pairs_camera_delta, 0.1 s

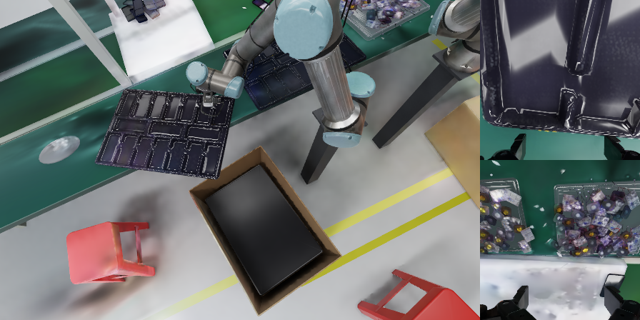R 826 -927 804, -8 -9 99, -90 44 -4, 87. L -108 -313 1116, 12 -7 99, -99 -2 12, 88. Camera 918, -11 -37 -92

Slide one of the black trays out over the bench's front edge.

L: position x=+6 y=+16 z=-3 rotation rx=-0.3 ry=+0.7 rz=+1.2
